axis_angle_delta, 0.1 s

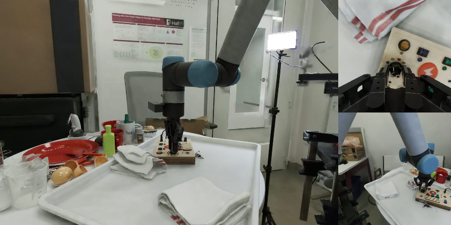R 526 -130 62, 0 0 -100, 68 -74 0, 23. Camera 270 493 296, 39 -90 -17, -92 -40 0

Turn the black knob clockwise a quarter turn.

position: -0.1 0.0 0.2; rotation: 0.68 0.27 -0.68 2.7; gripper: 1.9
